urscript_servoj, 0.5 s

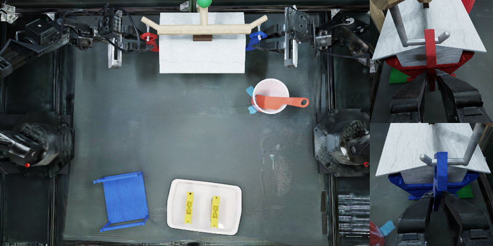R joints -70 2 42 -95 -57 52, 274 -176 134, 3 89 -45, 100 -3 2, 8. L joints 61 7 34 92 -53 -55, 275 114 134, -1 -90 -43, -100 2 -1, 8. Camera 5 0 900, 7 2 -100, -1 -100 -2
servoj([-1.2244, 0.0373, 0.7338, -1.6551, -0.9897, 0.8994]) # right
rq_move(225) # right
servoj([1.0622, 0.1271, 0.5948, 1.5986, -0.9319, -0.9571]) # left
rq_move(223) # left

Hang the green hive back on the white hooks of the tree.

servoj([-1.2293, 0.0440, 0.7396, -1.6570, -0.9995, 0.8948]) # right
rq_move(103) # right
servoj([1.0584, 0.1226, 0.6004, 1.5994, -0.9236, -0.9567]) # left
rq_move(101) # left
